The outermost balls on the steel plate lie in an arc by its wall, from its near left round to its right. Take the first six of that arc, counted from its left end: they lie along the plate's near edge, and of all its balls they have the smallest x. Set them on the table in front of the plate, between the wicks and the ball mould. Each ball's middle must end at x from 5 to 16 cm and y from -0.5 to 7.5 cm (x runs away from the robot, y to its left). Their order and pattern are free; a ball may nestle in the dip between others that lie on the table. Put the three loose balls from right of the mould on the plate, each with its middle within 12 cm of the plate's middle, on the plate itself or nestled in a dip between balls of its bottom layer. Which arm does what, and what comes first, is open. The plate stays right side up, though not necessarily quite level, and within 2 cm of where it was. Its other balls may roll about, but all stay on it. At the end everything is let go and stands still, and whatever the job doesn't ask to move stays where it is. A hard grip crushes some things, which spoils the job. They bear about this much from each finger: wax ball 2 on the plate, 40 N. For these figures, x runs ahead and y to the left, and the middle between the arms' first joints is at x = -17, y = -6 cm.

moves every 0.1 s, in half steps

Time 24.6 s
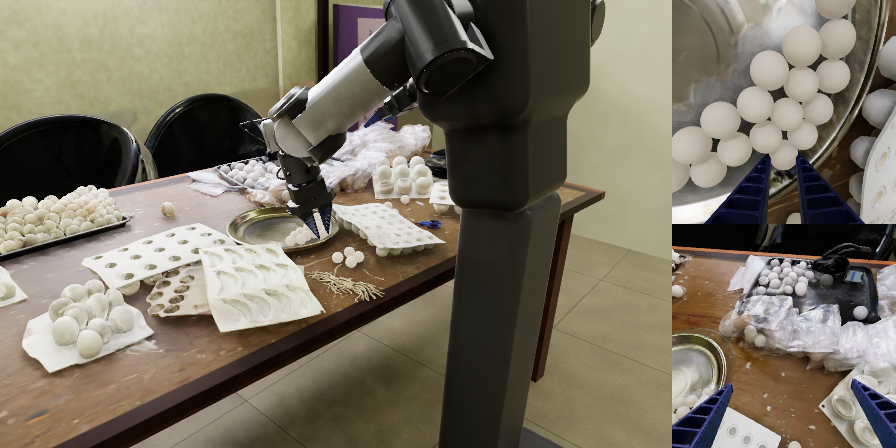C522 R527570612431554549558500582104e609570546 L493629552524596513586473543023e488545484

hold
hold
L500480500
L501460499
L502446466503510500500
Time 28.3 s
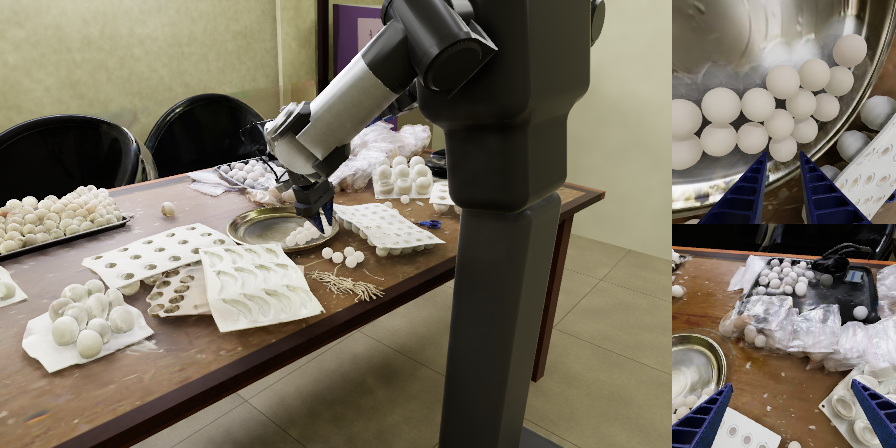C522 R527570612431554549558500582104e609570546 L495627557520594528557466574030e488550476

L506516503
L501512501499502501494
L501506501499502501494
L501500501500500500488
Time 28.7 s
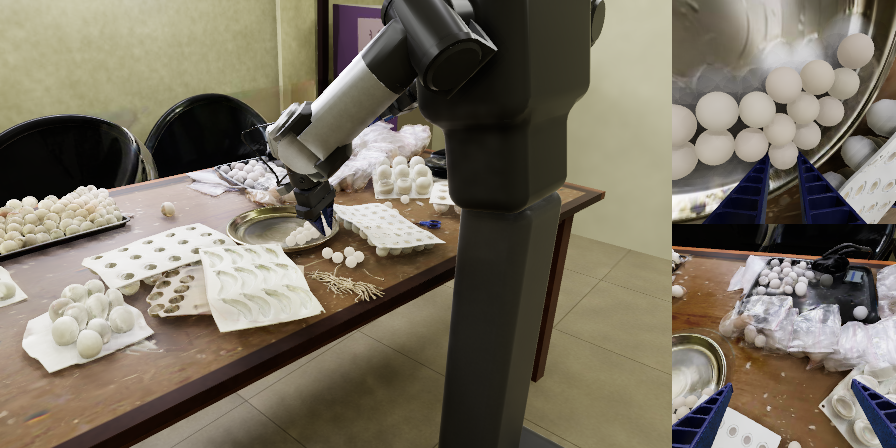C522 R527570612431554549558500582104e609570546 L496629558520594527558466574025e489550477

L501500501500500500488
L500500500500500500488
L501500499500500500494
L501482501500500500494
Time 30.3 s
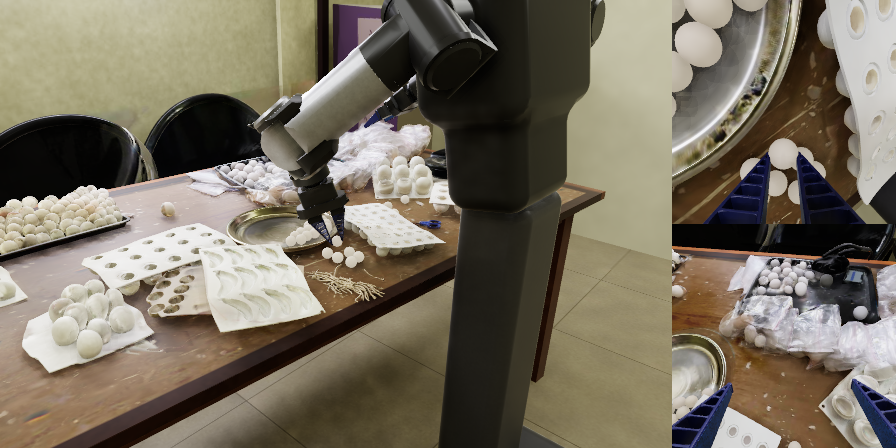C522 R527570612431554549558500582104e609570546 L502626534533594505594466509024e483547471

L501532496
L500516497499500499514
L500506497499500499506
hold
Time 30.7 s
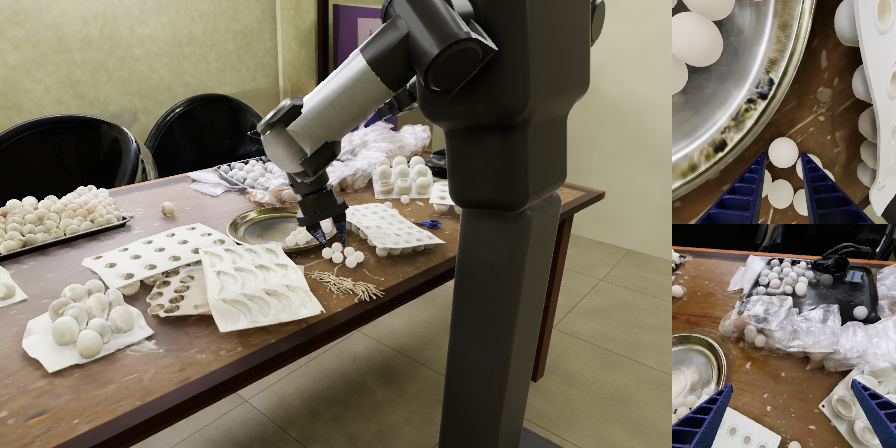C522 R527570612431554549558500582104e609570546 L502629533534594504594466510032e484548471

hold
hold
hold
R507522496496492487460 L493480499
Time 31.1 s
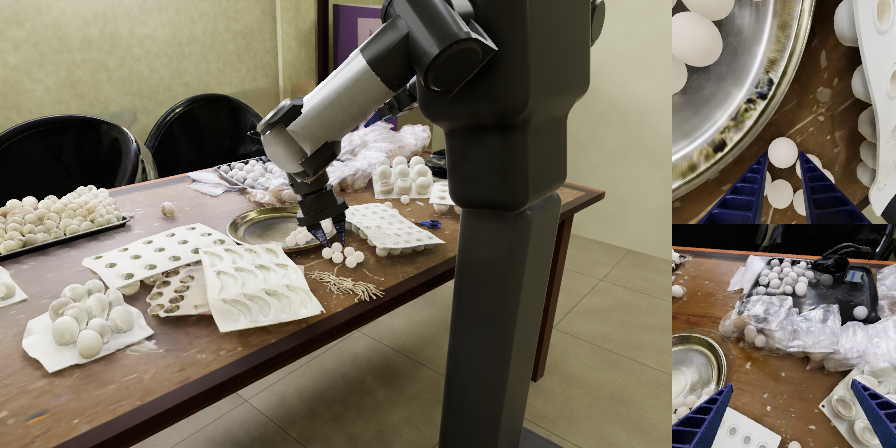C522 R527571612432555548557499582097e610569548 L502629533534594504593466510030e484547471

R514544491492484476460 L486460497
R524566492488478463460e530476581 L470428496
R530582490484472456465e531466597 L462408494
R531588491485470452477 L443408470501500501540
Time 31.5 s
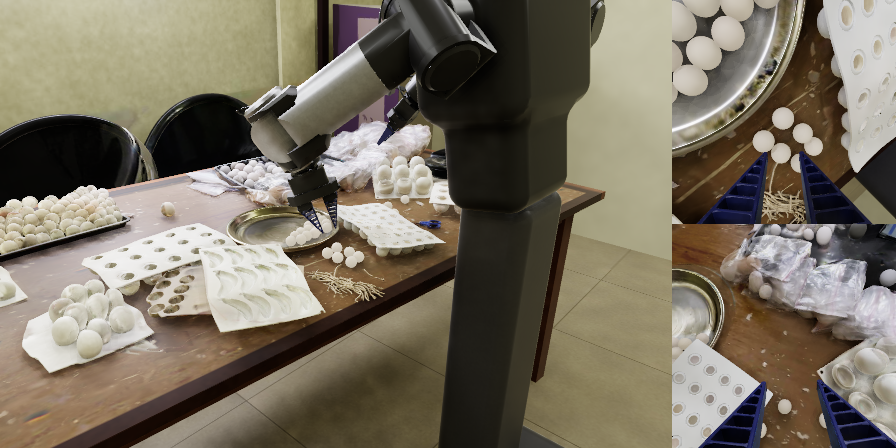C522 R532585610443576530540494591041e614565562 L496614531534594504593465510037e479542467

R529588487484470451491 L435416446501500501540
R528588485484470451500e489460572 L429436421501498501526
R528588488482470452500e486456570 L430452411501500501507
R528590491484470451500 L429462404e473444416
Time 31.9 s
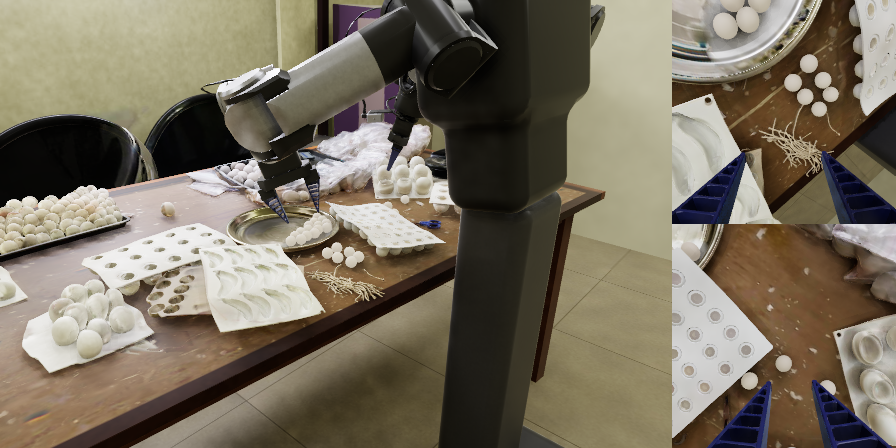C522 R537601607465593512520495598037e611558574 L484602517534594505594466510069e473535455

R522590491484470451500 L433462408e477438420
R513576493490482470500e468474530 L445472425
R506562497494494489500e497486517 L461478446
R507534501 L481488473
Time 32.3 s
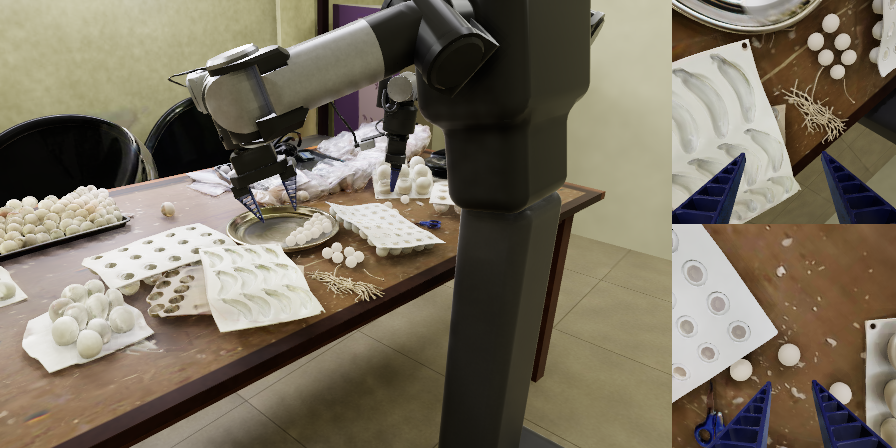C522 R540617606485599500506500600037e604553580 L472595501533594505594466510069e470525442

R501510499 L493498490
hold
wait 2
R497516500
R494532500
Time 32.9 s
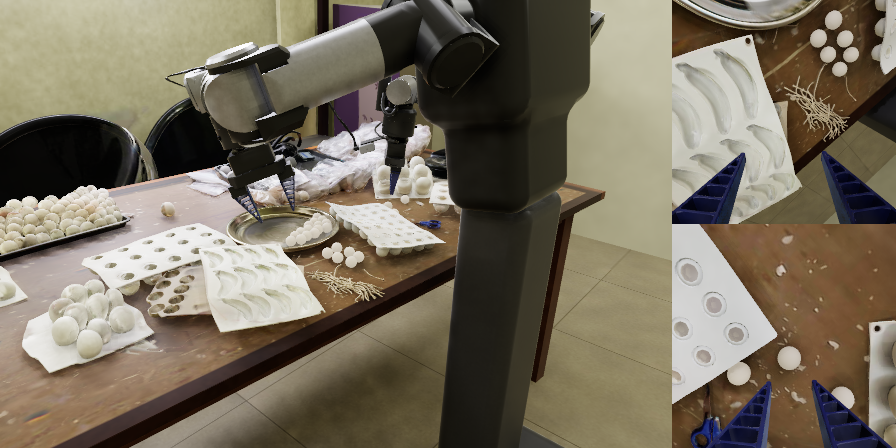C522 R540620606485599500505500600037e604553580 L472595501533594504594466510069e470524441

R497542497
R499542499
R499536499e501498501
R499530499e501496504
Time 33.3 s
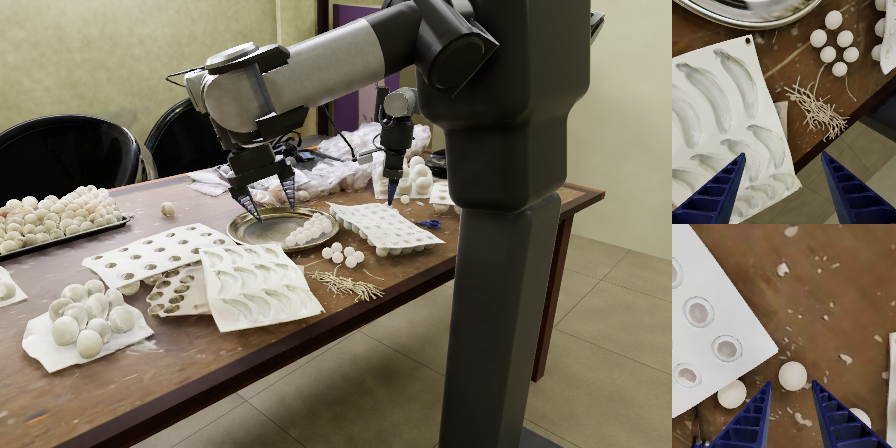C522 R539627606485599500505501600037e603554579 L472595501533594504594466510069e470525441

R500522503
R500518500
R499510499500500500494
R500504500503500500494
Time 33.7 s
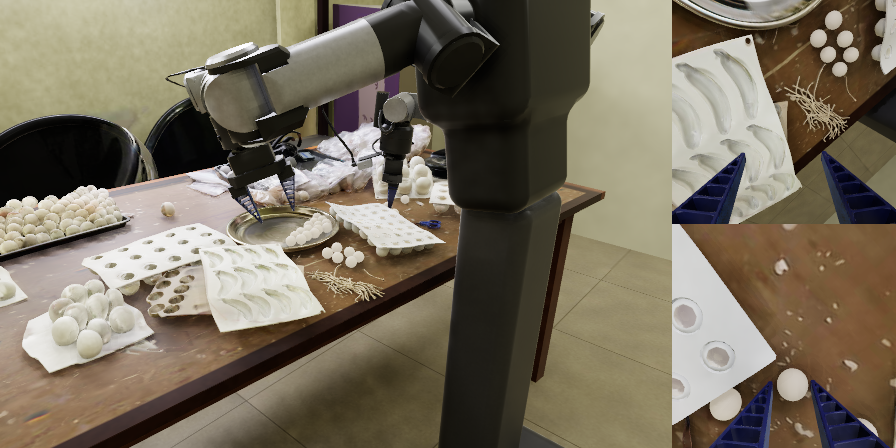C522 R539630606485599500505500600033e603554579 L472595501533594504594466510069e470525441

R500502500503500500488
R499500499500500500488
R499500499500500500488
R499500499500500500488
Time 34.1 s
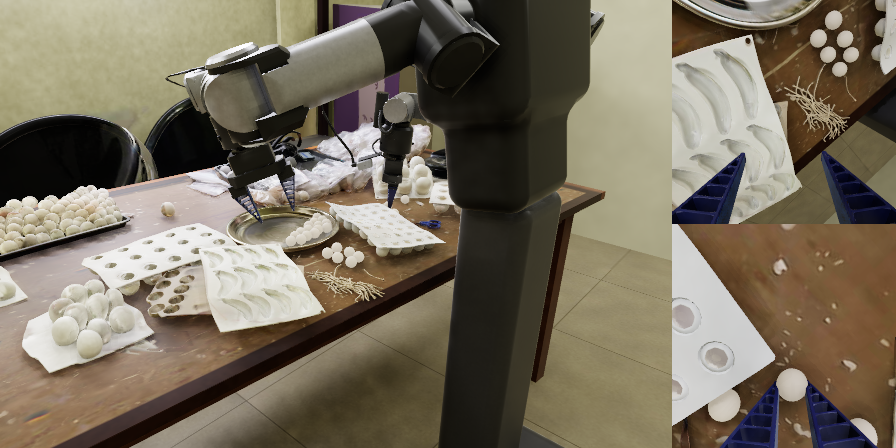C522 R539630606485599501505500600024e603554579 L472595501533594504594466510069e470525441

R500500500500500500494
R500500500500500500494
R500500500500500500494
R500480500500500500504
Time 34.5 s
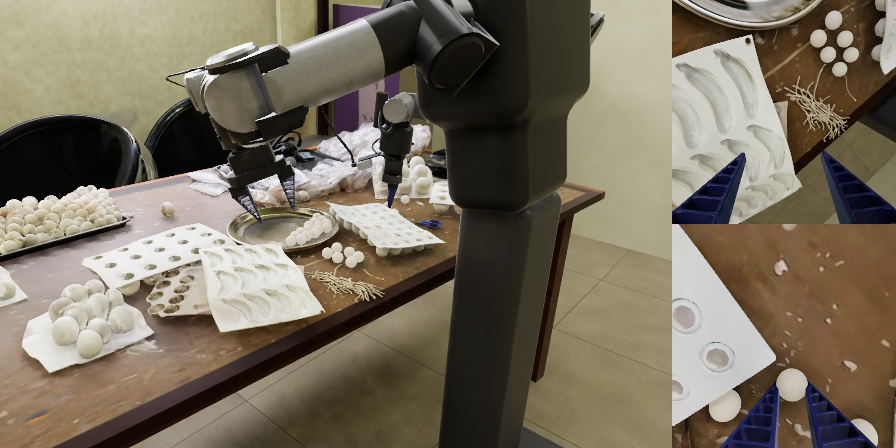C522 R538630606485599501505500600023e603554579 L472595501533594504594466510069e470525441

R500460500
R494426503500500503500
R490402502500500506500
R445410491502498518500
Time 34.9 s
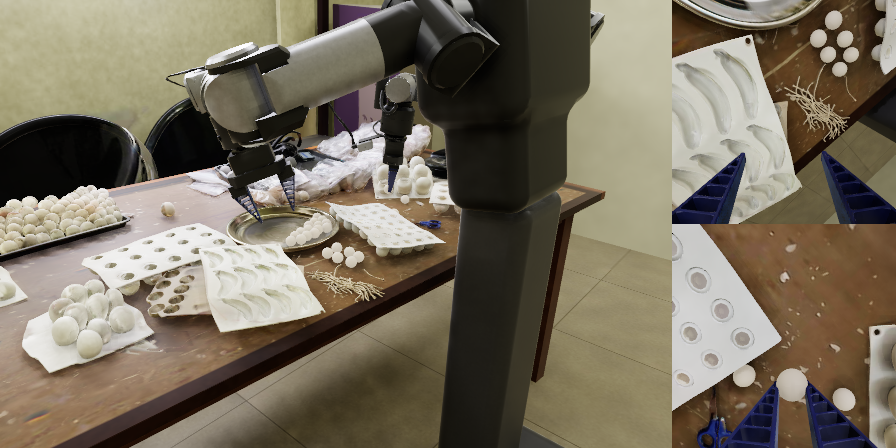C522 R537615605483598501506500600023e603552582 L472595501533594504594466510069e470525441

R408434478503498525500e478482515
R383466465500498525500e460488504
R381488468502496524500
R379500464502498524500
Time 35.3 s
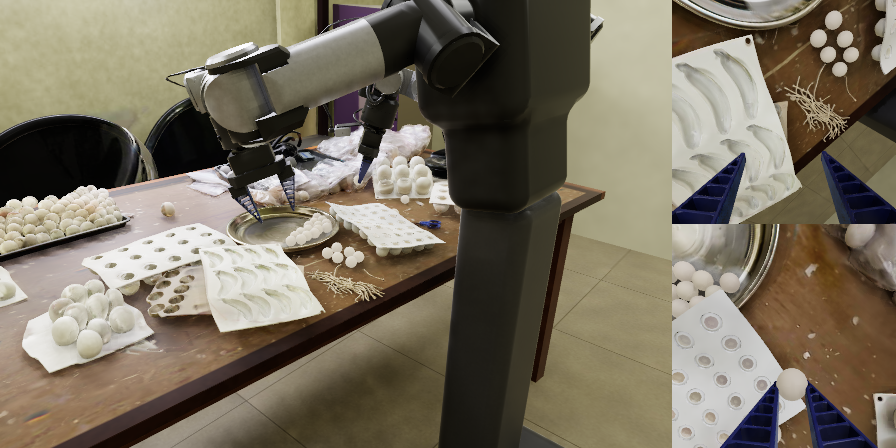C522 R513609599464593501504500600023e595550581 L472595501533594504594466510069e470525441

R381500465502498524500
R379500464499498524500
R379500464500498523500
R381504465502498524500
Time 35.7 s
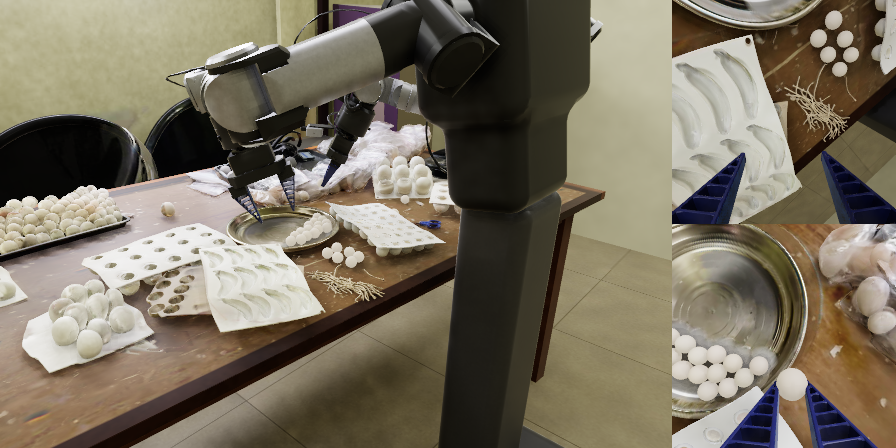C522 R487609591448585501503500600023e583551575 L472595501533594504594466510069e470525441

R381508465502498524500
R412550476502498516500
R437586481500498508500
R479596493
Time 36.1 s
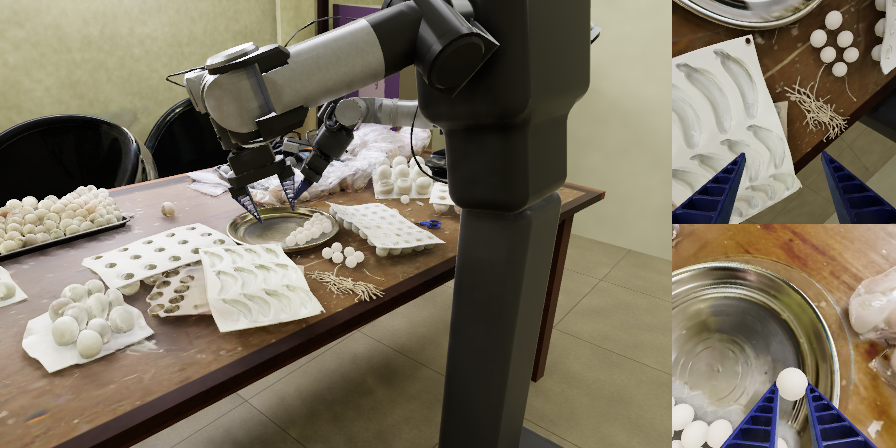C522 R470619586438579501501499600023e573550568 L472595501533594504594466510069e470525441

R497578497e473484491
R504552504e484486502
R506534508
R501514504501500499514
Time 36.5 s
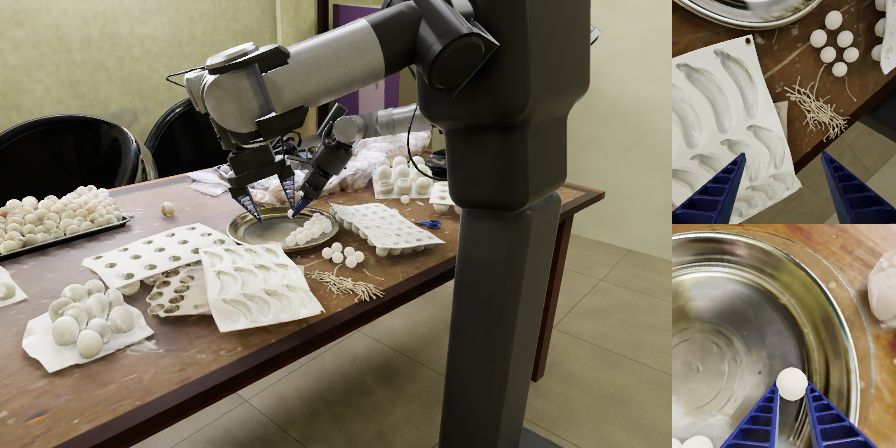C522 R470629586439579501502500600025e569548566 L472595501533594504594466510069e470525441

R501504499500500500513
R500500500500500500509
hold
hold
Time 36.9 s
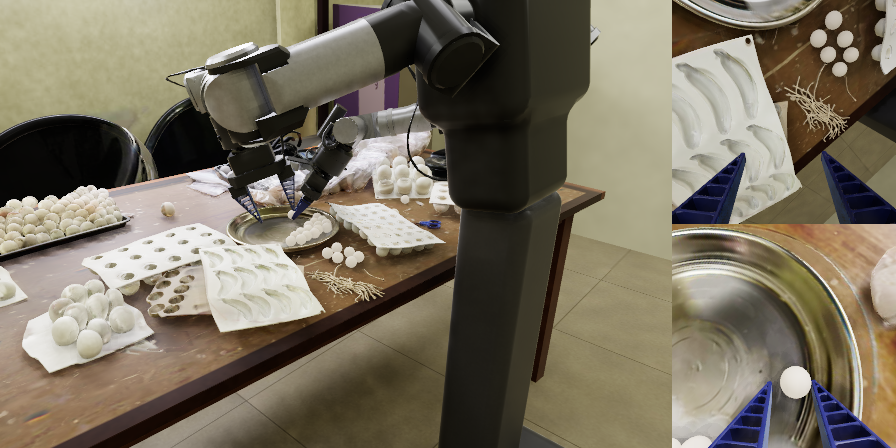C522 R470630586439579501502500600035e569548566 L472595501533594504594466510069e470525441

hold
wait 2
R500478500
R500458500
R503424503
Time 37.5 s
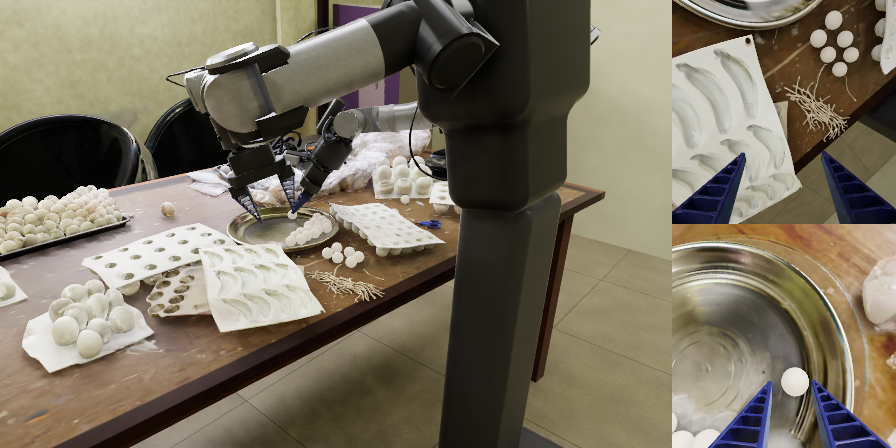C522 R471624586440580501502500600035e572548569 L472595501533594504594466510069e470525441

R513404501
R552418506503490497500e562498557
R592446508503484491500e585502559
R622482512503482489500
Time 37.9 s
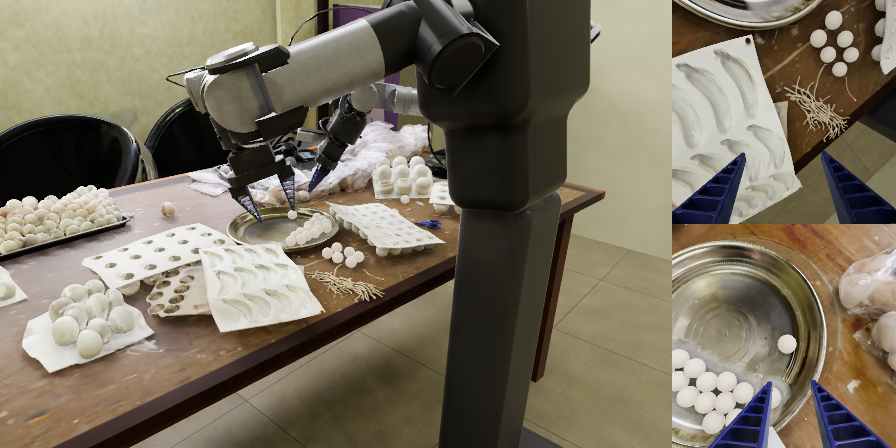C522 R484610588444582498495499600035e585548579 L472595501533594504594466510069e470525441

R619492504503482491500
R626500510503484489500
R623498508501484490500
R623498511501484490500
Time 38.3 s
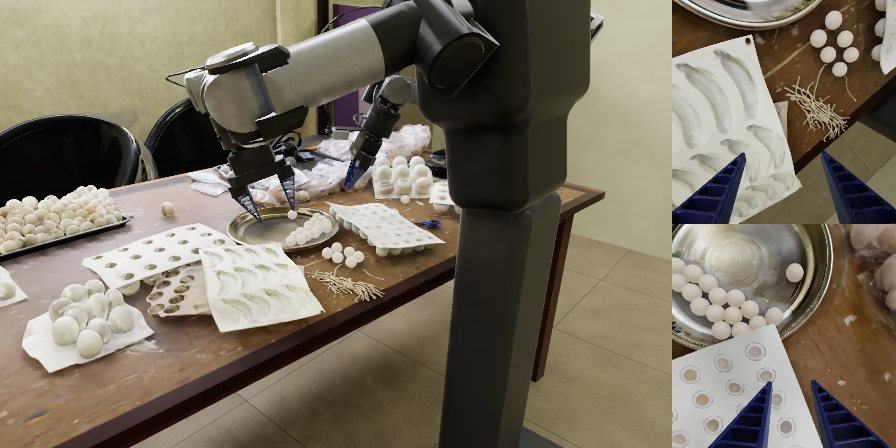C522 R510610589451587492482499598035e605548585 L472595501533594504594466510069e470525441

R625500509501484490500
R625500509503484491500
R626500510503484489500
R612526508503484489500
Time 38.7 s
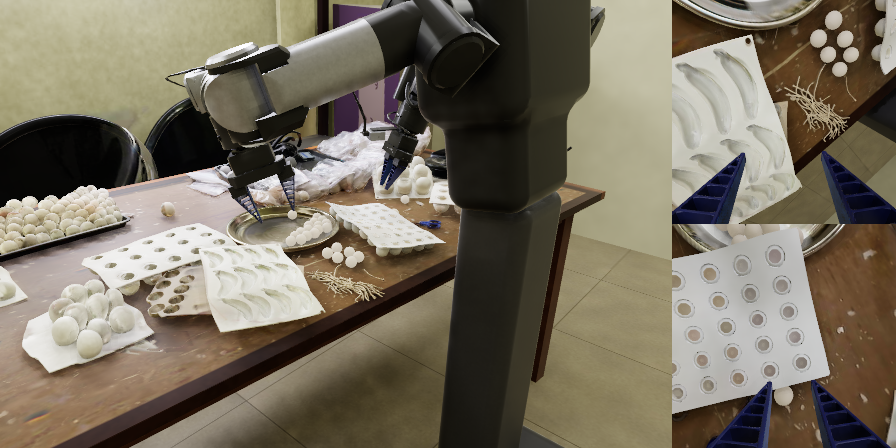C522 R535611591458590488470499595035e624544587 L472595501533594504594466510069e470525441

R596548510501484490500e562496482
R557562502500488492500e525514480
R518560504501494493500
R500534497
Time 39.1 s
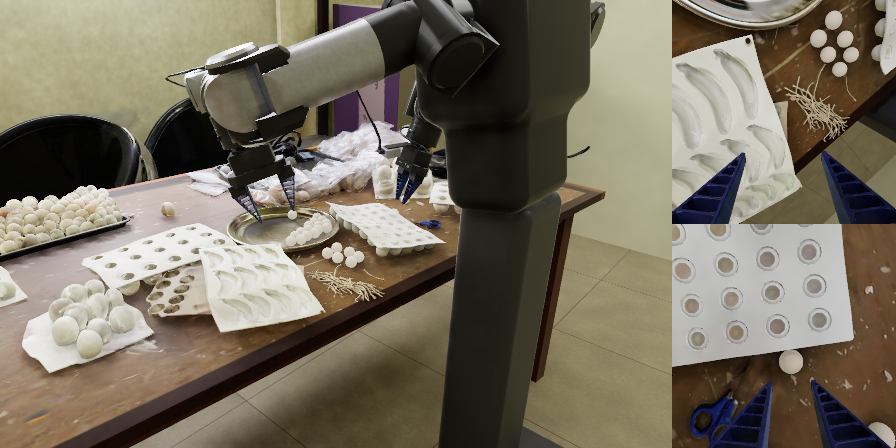C522 R545621592464592486463500593035e629545585 L472595501533594504594466510069e470525441

R500510500
hold
hold
hold
R493518499
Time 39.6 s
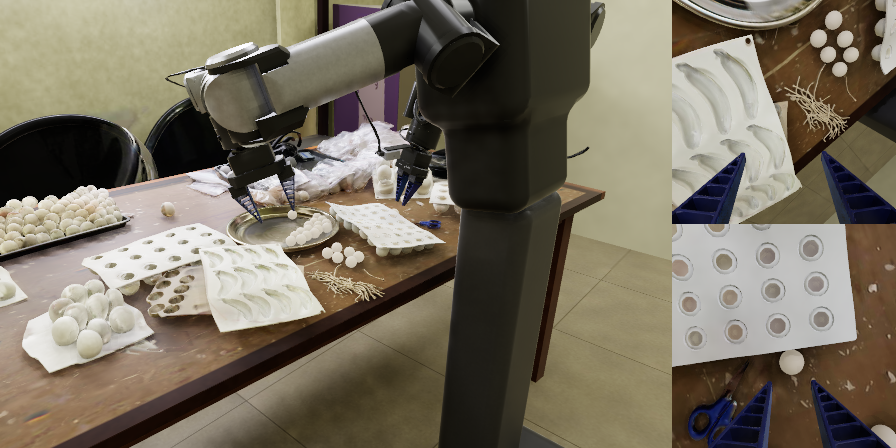C522 R544623592465593486462500593035e628546584 L472595501533594504594466510069e470525441

R486534497
R487536496
R490528499
R493520499
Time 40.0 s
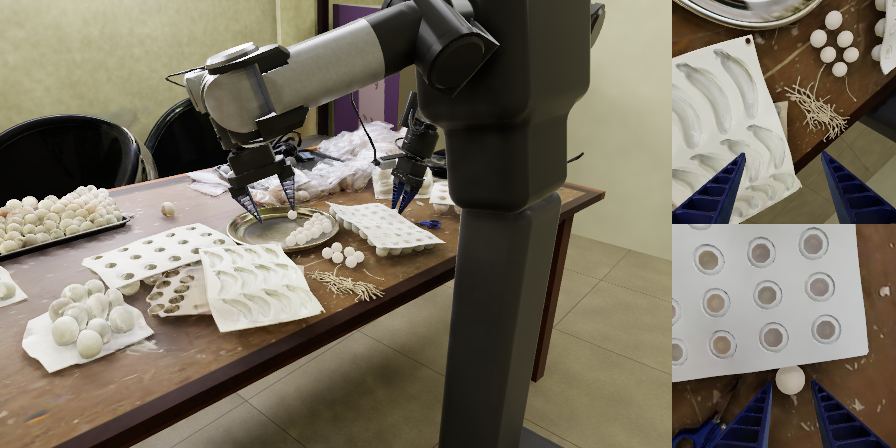C522 R542629591465592486462500593035e625549583 L472595501533594504594466510069e470525441

R494516497
R497508500500500500494
R500504500500500500494
R500500500500500500488
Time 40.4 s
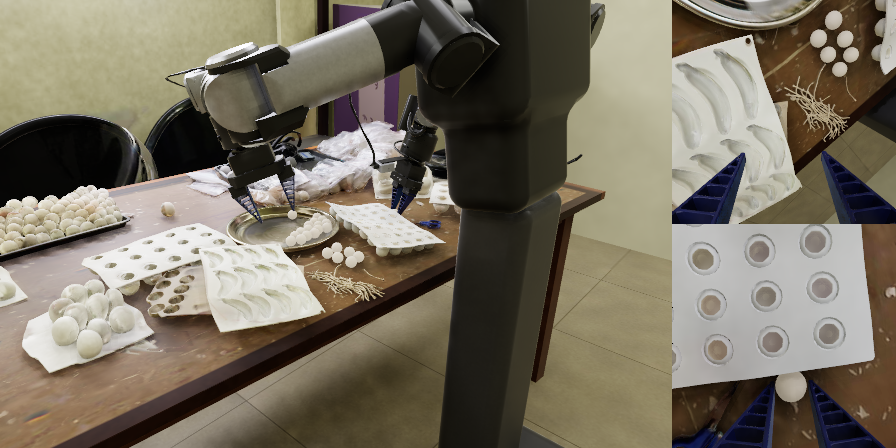C522 R541630591465592486463500593029e624549582 L472595501533594504594466510069e470525441

R500500500500500500488
R500500500500500500488
R500500500500500500488
R500500500500500500494
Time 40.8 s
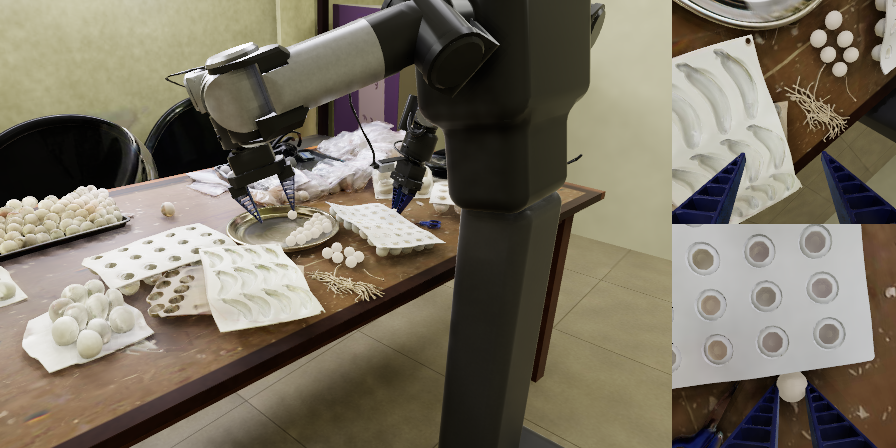C522 R541630591465592486463500593023e624549582 L472595501533594504594466510069e470525441

R507482504500500500494
R513464507500500500494
R513430510499502501504
R510404504
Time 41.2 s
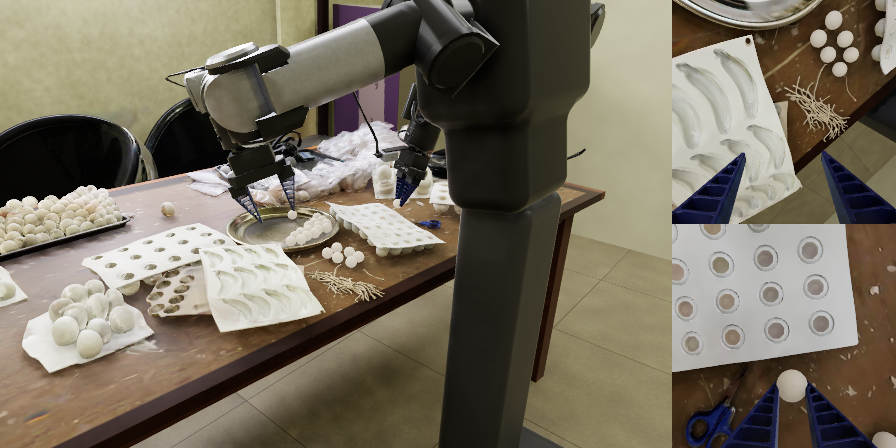C522 R544621592465592485463501593023e626546585 L472595501533594504594466510069e470525441

R464410491502508507500
R422428472500514511500
R393462455497516514500
R385486455499516513500
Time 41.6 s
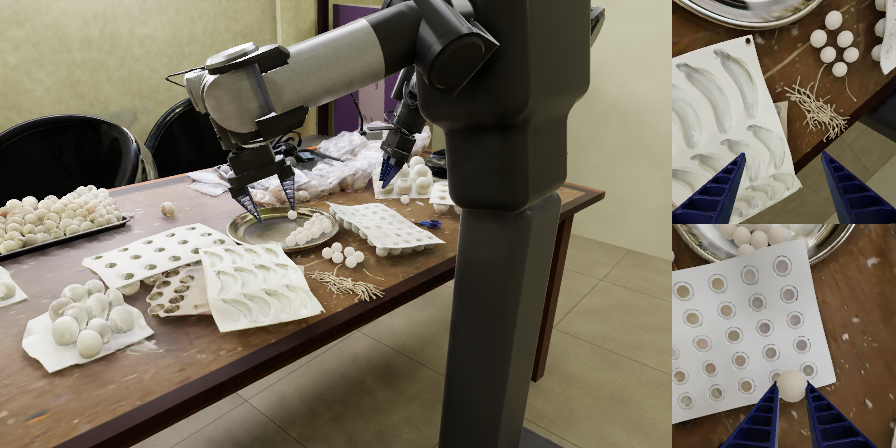C522 R528609587457589489474499597023e619547585 L472595501533594504594466510069e470525441

R383500448497516511500
R383498451497516511500e409538462
R383500451497516511500e409534456
R385500453497516511500
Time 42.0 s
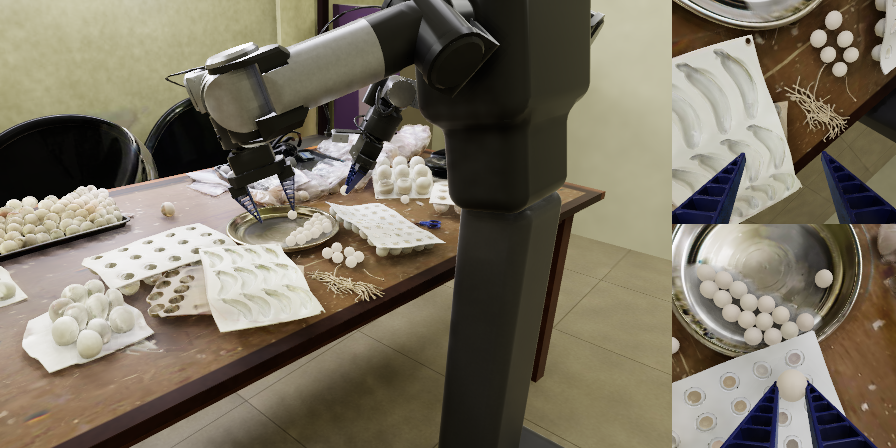C522 R503609577448585494486498599023e600554578 L472595501533594504594466510069e470525441

R385500453497516511500
R385500453497516511500
R385504453499516510500
R386510454499518510500
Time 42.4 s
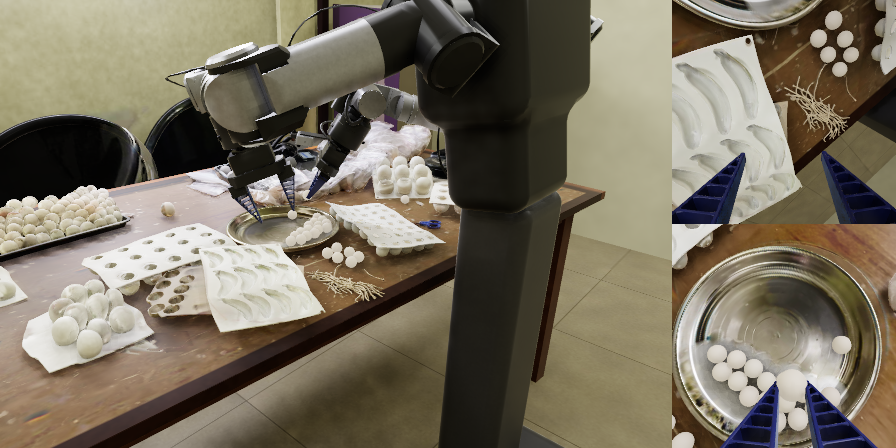C522 R482609568441581499497499600023e584556569 L472595501533594505594466510069e470525441

R414550465497510506500
R444588477e449482473
R482596496e469484489
R497576500
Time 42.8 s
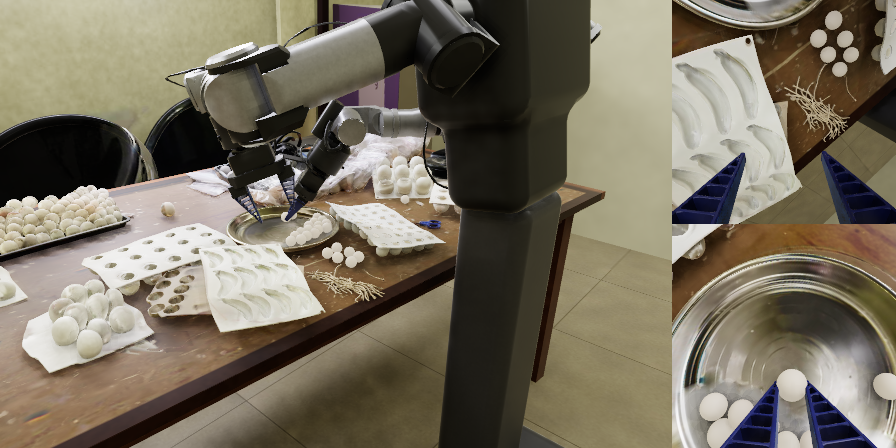C522 R468623563439579501501500600023e572553562 L472595501533594505594466510069e470525441

R506552503
R503534500
R501516499500502500514e495490511
R501506499500502500513e496486518
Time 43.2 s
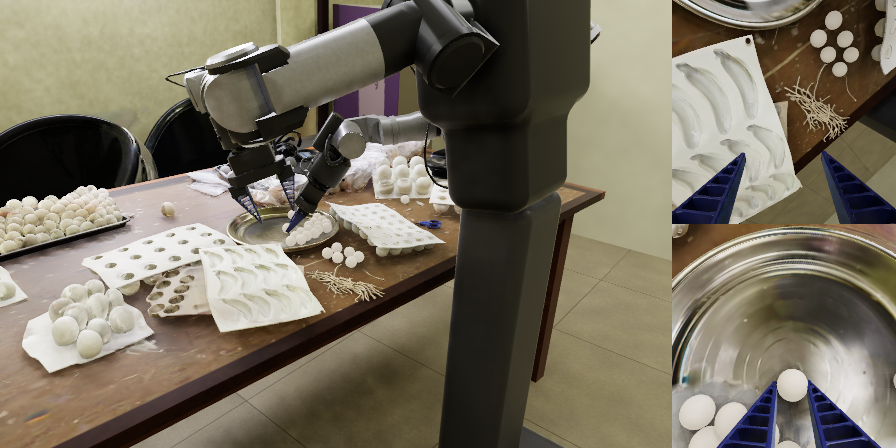C522 R468630562439579501503500600031e571552562 L472595501533594505594466510069e470525441

R500500506503498500509
hold
hold
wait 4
R500480500
